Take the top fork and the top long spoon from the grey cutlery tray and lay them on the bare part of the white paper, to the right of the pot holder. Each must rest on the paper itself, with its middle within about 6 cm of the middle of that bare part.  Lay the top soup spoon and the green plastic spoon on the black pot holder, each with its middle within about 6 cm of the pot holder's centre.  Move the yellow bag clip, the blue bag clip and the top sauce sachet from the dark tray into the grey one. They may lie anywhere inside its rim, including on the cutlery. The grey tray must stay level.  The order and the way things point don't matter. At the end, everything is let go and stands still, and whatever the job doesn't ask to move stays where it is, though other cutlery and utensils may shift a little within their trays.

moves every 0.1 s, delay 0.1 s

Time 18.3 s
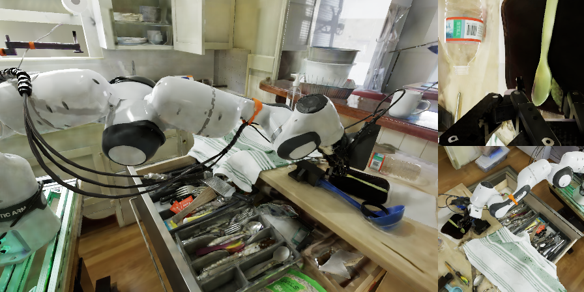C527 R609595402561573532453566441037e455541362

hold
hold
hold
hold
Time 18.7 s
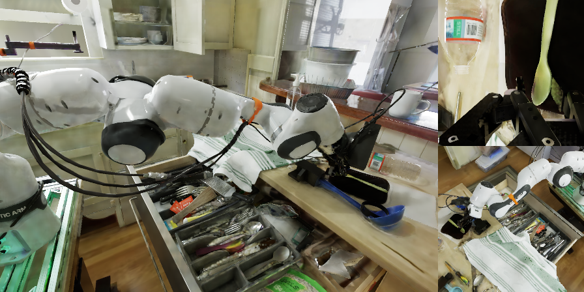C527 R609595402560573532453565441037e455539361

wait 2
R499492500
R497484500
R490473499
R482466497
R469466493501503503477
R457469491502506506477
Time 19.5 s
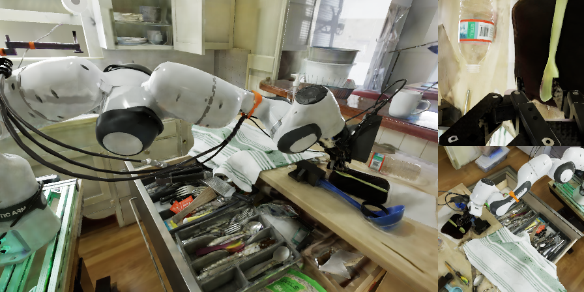C527 R608588401562572532454566441035e454531359

R446480489504512510480
R439489488505517513489
R449496491504514511500
R449498491505516511500
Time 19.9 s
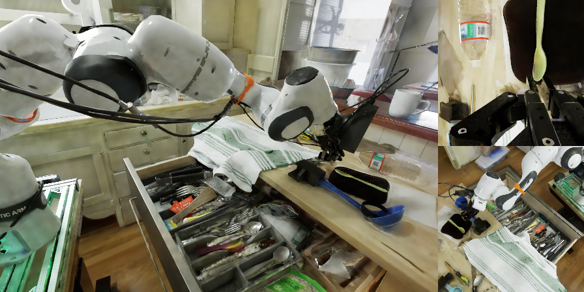C527 R598581398560575529444565448013e449512354

R448498492506518511500
R458498495505514508500
R456496497505515508500
R454494499506517509500
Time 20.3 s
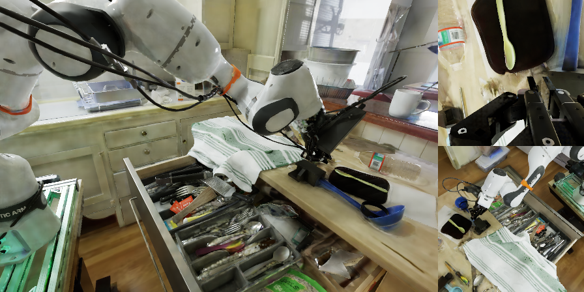C527 R585581394556580524430560461013e442498354

R463494502505514507500
R459493503505515508500
R456493502506517509500
R464495504505513507500
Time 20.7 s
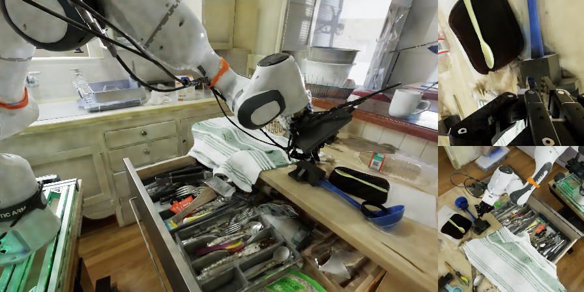C527 R575581391552583519420556476013e436489355

R460496503505514509500
R456497503506516510500
R465498505504513508500
R462498505505514509500
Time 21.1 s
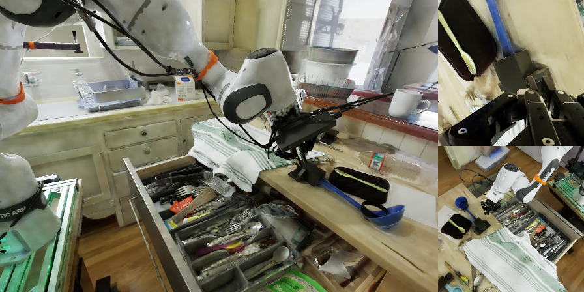C527 R564581388548586516413550492013e429483356

R459500505505516510500
R456502504506519512500
R455502504507520513500
R456503504507521513500
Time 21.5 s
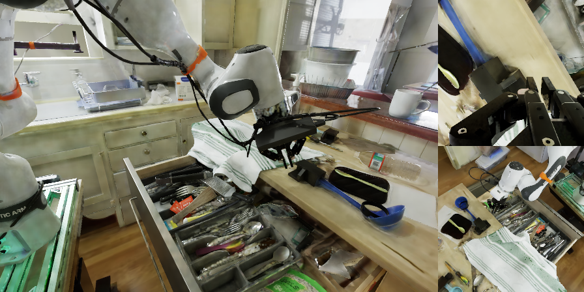C527 R553583386541590513409540511013e423477358

R458504504507521513500
R459506504507521513500
R460507505507521512500
R461508505507521512500
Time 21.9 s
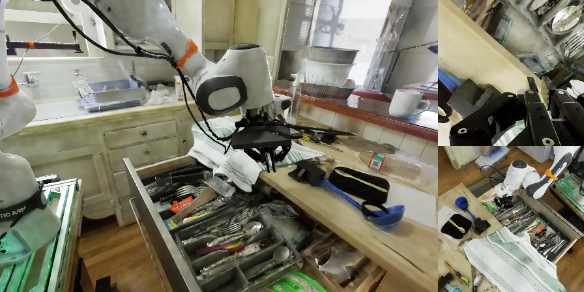C527 R540586383532594512410526534013e417473358

R462509506507521512500
R462509506507521513500
R463510506507521513500
R465511505507520512500
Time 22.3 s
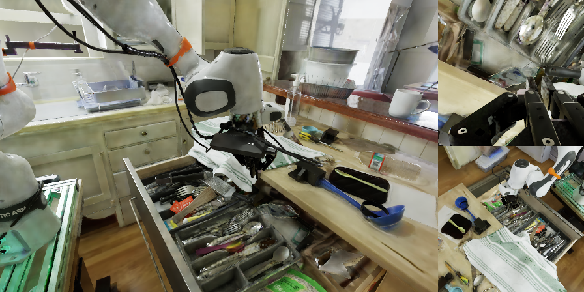C527 R528590381522597513418511556013e414471358

R466512505507520512500
R468514505507520512500
R470515505506520512500
R470520505505517511500
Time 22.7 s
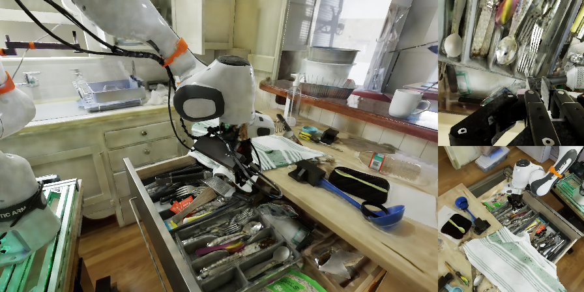C527 R517596379513598517432497573013e411470358

R470524505505515509500
R474524505504511507500
R477527504503510506500
R481530504503510505500
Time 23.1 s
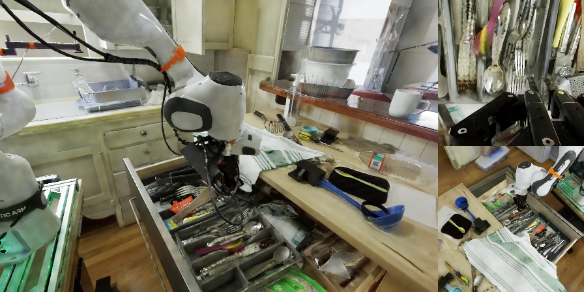C527 R507604377506598521446486583013e411470357

R482535504503511505500
R490529506503508504500
R493534507503508504500
R496537508503508504500
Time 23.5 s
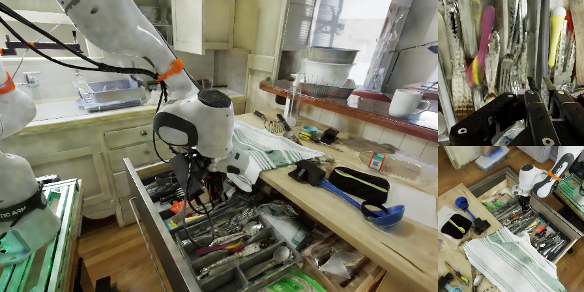C527 R498613375502597523456480588013e413471357

R497539509503508504500
R500539510502505503500
R504536511
R507531512
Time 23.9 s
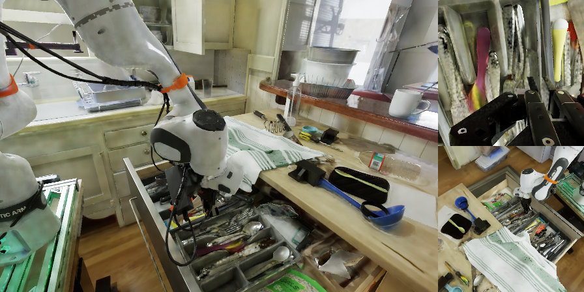C527 R494623374499597525466476591013e418474356

R509525513
R511518513501497498500
R513515513502497498500
R514513513502496498500
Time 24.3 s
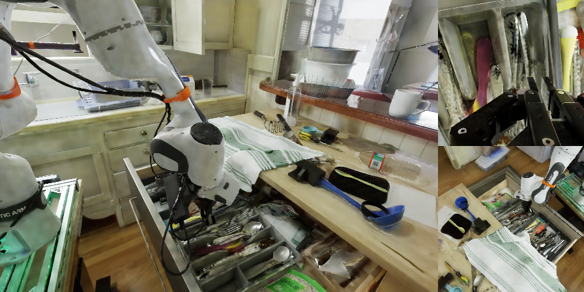C527 R492630374499597525468476592013e422477356

R515513513502496498500
R515513514502496497500
R516514514502497497500
R516514515502497498500
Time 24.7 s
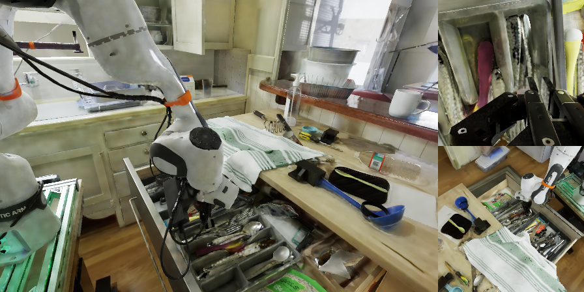C527 R491632374499597525468476592013e424478356

R516511514502497498500
R517508515502497498500
R517506515502497498500
R517504515502496498500
